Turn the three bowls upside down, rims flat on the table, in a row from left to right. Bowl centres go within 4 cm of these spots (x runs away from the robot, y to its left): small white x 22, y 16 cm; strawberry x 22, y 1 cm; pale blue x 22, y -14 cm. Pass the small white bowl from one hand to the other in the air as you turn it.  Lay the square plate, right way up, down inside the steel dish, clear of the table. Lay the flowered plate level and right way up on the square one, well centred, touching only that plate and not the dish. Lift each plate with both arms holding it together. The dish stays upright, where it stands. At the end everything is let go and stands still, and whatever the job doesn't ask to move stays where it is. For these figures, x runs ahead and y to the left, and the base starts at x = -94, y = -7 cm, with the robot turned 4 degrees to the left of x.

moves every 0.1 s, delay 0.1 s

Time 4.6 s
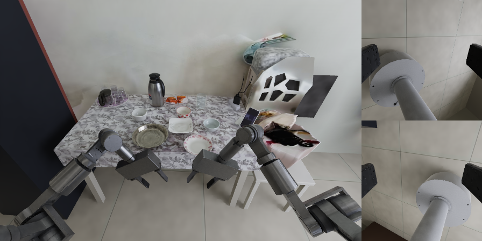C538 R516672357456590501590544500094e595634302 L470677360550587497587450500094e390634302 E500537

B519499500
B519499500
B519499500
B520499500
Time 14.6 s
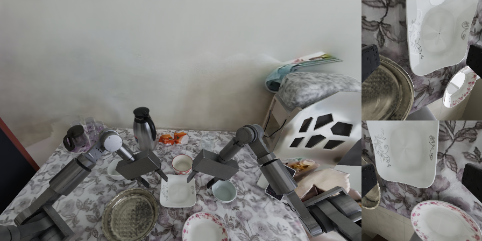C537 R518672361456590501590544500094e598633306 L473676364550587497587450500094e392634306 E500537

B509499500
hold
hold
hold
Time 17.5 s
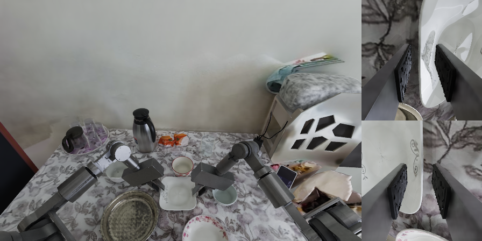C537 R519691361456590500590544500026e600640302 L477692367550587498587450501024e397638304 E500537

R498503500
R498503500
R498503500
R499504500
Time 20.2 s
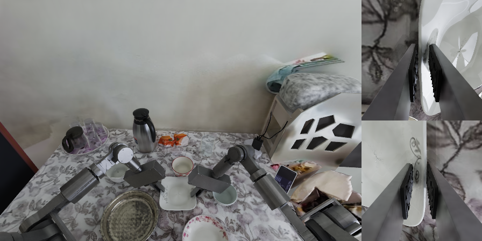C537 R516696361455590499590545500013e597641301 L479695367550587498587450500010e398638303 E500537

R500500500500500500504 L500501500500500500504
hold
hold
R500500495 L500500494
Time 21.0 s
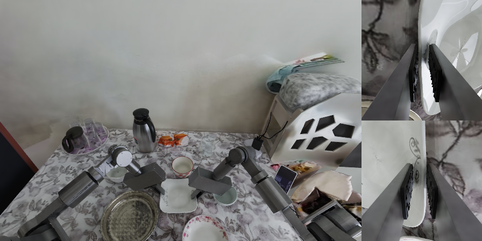C537 R516695358456590499590544500013e598642300 L479695363550587498587450501010e398640301 E500537

R499485500 L500486500
R500486499 L500486500
R500489499 L500489500
R499489499 L499488500
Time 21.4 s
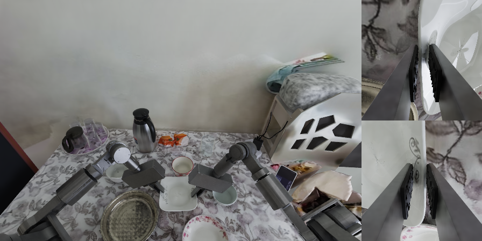C537 R516690358456590499590544500013e598641301 L479689363549587498587451501010e397639302 E500537

R498488499 L499487500
R495488497500501500500 L496488499500502500500
R493489496 L494490497
R490494495 L491494496
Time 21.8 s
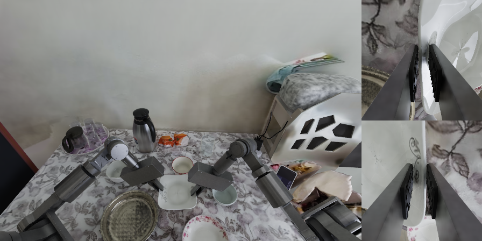C537 R515685357456590499590544499013e597640302 L478684362549587497587451500010e396638304 E500537

R488498493500501500500 L489498495
R487499492 L488499494500502500500
R488498493 L489499494
R488499493500501500500 L489500495
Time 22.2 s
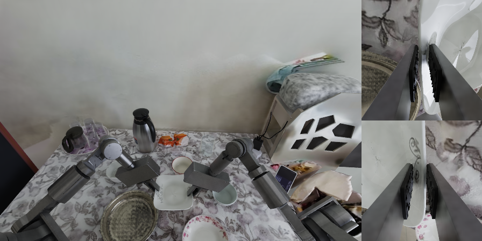C537 R511683355456590500590544498013e594640302 L473682360549587496587451499010e392638303 E500537

R488500493 L489500495
R487500492 L488500494501501500500
R487500492500501500500 L488500494500502500500
R487500493 L488500494
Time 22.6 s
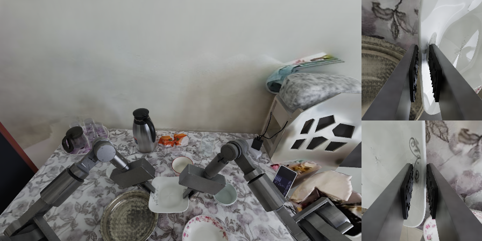C537 R506683352457590501590543497013e591640301 L469683358549587496587451498010e388639300 E500537

R487500493500501501500 L488500494
R487500492 L488500494501501499500
R490500493 L491500495
R490500494500501500500 L491500495500502500500
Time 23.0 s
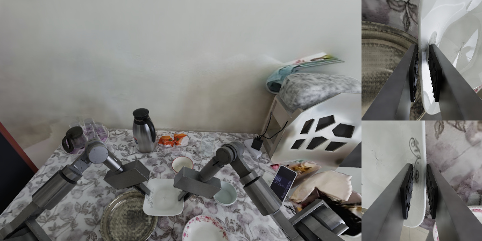C537 R501683349456590501590544496013e588641299 L464683355550587495587450497010e384640298 E500537

R488499493 L489501494
R486499492500502500500 L488500494
R487500493 L488500494501502500500
R487500492 L488500494
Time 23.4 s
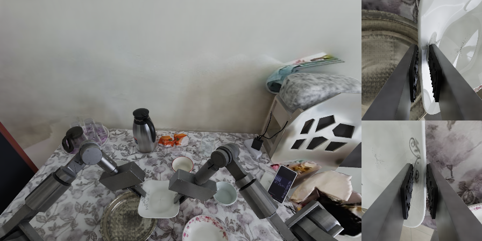C537 R496683346456590502590544495013e585642298 L459682353549587495587451496010e380640296 E500537

R487500493 L488500494
R487500493500501500500 L488500494
R489500494 L490500495500502500500
R490500493 L491501495
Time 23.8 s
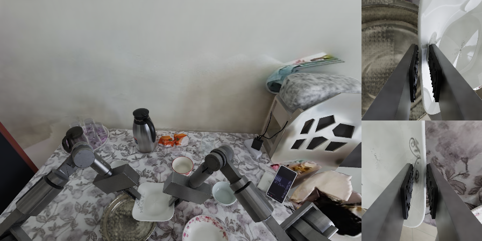C537 R491683343456590503590544494013e581642297 L454683350549587494587451495010e376641294 E500537

R488500493500501500500 L489500495
R487499493 L488500494500502500500
R487499492500501500500e496498502 L488500494
R487500492e497498503 L488500494
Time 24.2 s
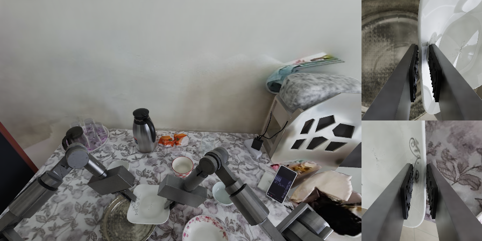C537 R486683340456590503590544492013e578642295 L449683348549587493587451494010e372641292 E500537

R487501492499501500500 L489500494501501499500
R487500493 L488500494
R490499494 L490501495500502500500
R490500494500501500500 L490501495
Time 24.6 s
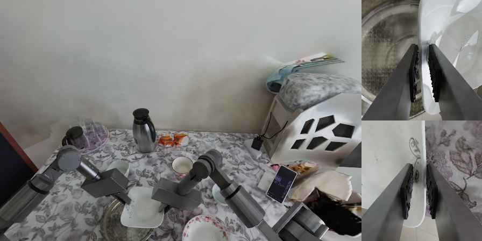C537 R481683337456590503590544491013e575641295 L444683345549587492587450493010e367641289 E500537

R488500493 L489500495
R487500492e497498502 L489500494
R487500492500501500500e498497504 L489500494500502500500
R488500492 L488500494
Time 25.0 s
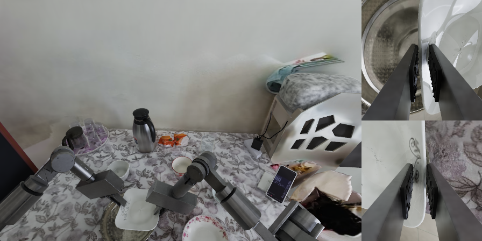C537 R476684334457590504589544490013e573641295 L439683343548587491587451492010e364641287 E500537

R487499493500501500500 L488500494
R487499493 L489500495
R489500494 L491500495501502499500
R491501494500501500500e499498503 L491501495
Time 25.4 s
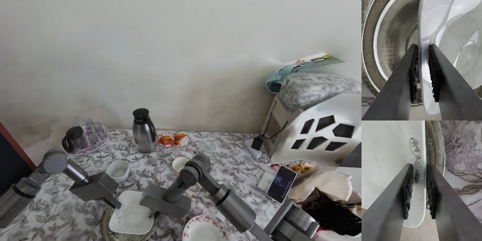C537 R472683332457590504589543489013e570640295 L435683341549587491587451491010e361640284 E500537

R491502494e501498504 L492502496
R493502496 L494502497
R496504497 L496504498
R497506498 L497506499
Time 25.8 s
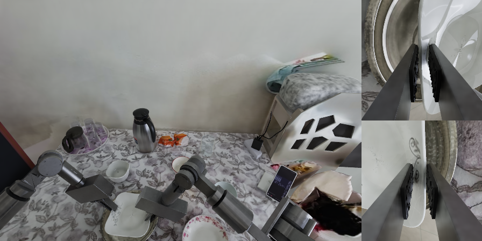C537 R468684330457590505589543488013e569639295 L432684339549587491586450490010e358640282 E500537

R497506498 L498507499
R497505499e504499504 L498506499
R499505499e506498506 L499505500e497498500
R500504499 L500505499
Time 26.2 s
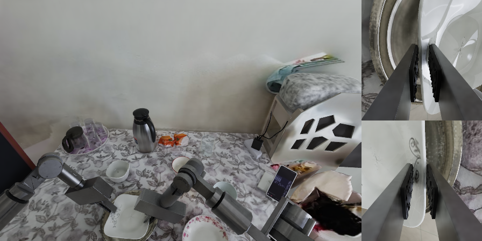C537 R467687329457590505589543488013e569639295 L431686338549587491586450490010e357641280 E500537

R500505500 L500504500
R499504500 L500504501
R499503500 L500504500
R500504499e506499504 L500504500
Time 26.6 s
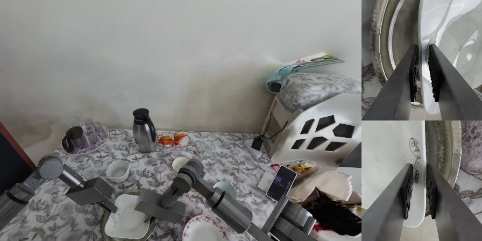C537 R467688330457590505589543489013e570639296 L431688339549587491586450490010e357641280 E500537

R500504499e506499505 L500504500
R500504500 L500504500
R500504500 L500504500
R500504499 L501504500
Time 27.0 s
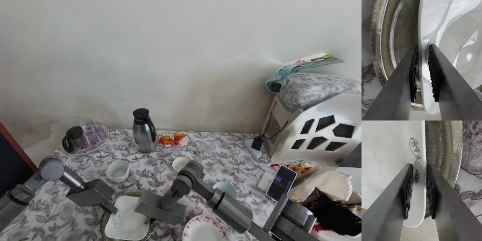C537 R467690329457590505589544488013e571639297 L430690338549587491586450490010e357641279 E500537

R499503499 L500504500
R500504500 L500504500
R500504500 L500503500
R500502500 L500502500
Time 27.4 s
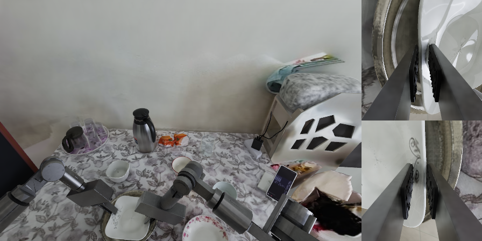C537 R467691330457590505589544489013e571639297 L430691339549587491586450490010e357641279 E500537

R500501500e504499503
hold
hold
hold
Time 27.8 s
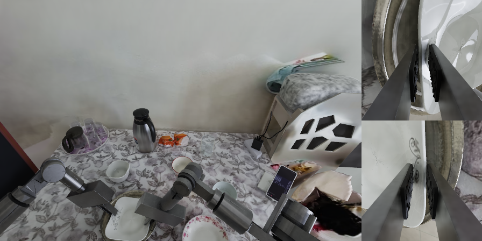C537 R467692329457590505589544489013e572639297 L430692338549587491586450490010e357642278 E500537

hold
R499501501501501500500 L500501501
R498502501 L499503502
R499502501 L499502502501501500500
R499502502 L498502502
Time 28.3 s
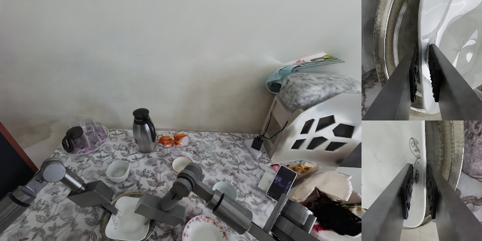C537 R467693330457590506589544488013e572639297 L430692339549587491586450489010e357642279 E500537

R498503502501500500500 L498503502501500500500
R498502501 L499503502
R499503501501500500500 L499503501501500499500
R499503502502500500500 L498503501
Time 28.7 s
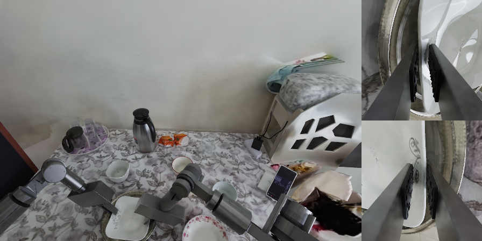C537 R467694331457590507589544489013e571639297 L430693340549587493586450488010e357642278 E500537

R499503502 L499503501501500500500
R499503501 L499504501
R499503501 L499504501
R499503500 L500503500
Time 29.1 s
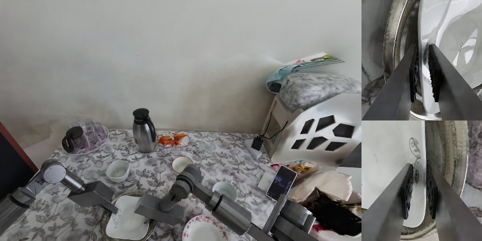C537 R466695332457590509589544490013e571639297 L429694341550587494586450487010e357642277 E500537

hold
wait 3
R500500498 L499500498
R500500496 L499500497
R499499497500500499514 L500500498500500500514
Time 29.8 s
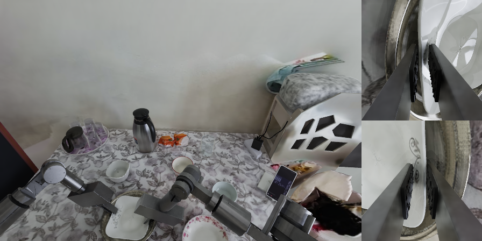C537 R466695331457590509589544489013e571639296 L429694341550587494586450487010e357642277 E500537

R499498499500500499510 L502499499500500500510
R501493500 L498494499
R505489500 L494489500
R506488500 L493488501
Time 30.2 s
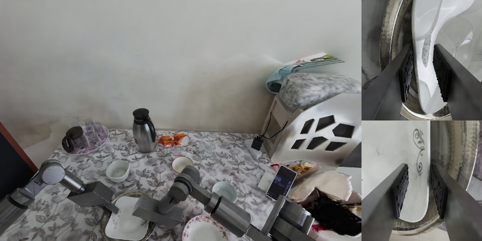C537 R465694329457590508590543491023e571639296 L430693340550586494585449487020e356642277 E500537

R504491500 L495491501
R502493500 L498493500
R501490501500500500507 L499491499500500500510
R500487501500500500507 L499487500500500500510
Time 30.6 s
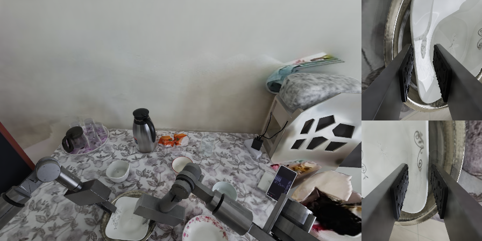C537 R467690329457590508590543491025e572639297 L428689340550586494585449487023e355641278 E500537

R500485501 L499486500
R500486501 L500486500
R500487500 L500487500
R500493500 L500493500
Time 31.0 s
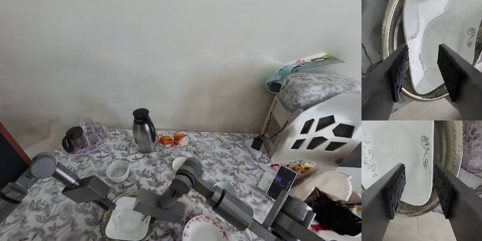C537 R467685329458590508590543491030e571637299 L428683340550586494585449487030e354639279 E500537

R500498501
hold
hold
R502499498499501501500e503503497
R506498493497500504500e509511490
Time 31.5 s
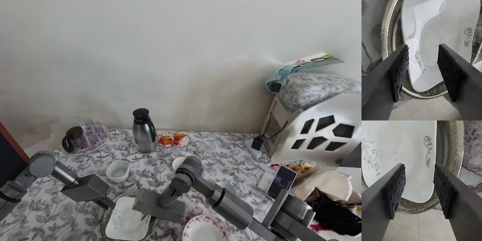C537 R467683329457590509590544491030e572638299 L428682340550586494585449487030e354639280 E500537

R514496487494499507500e516520480
R524496484492500510500e524528470
R536497485493501511500e530532460
R550499487494502511500e535534451
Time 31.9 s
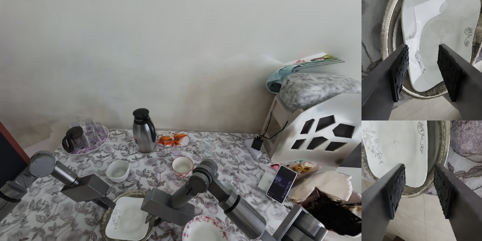C537 R474680324447585501584553488030e579645290 L428682340550586494585449487030e354639280 E500537

R563503488495504511500e539532443
R575507489498506509500e542528437
R584511487500506505500e543522434
R589513484502506501500e542515435
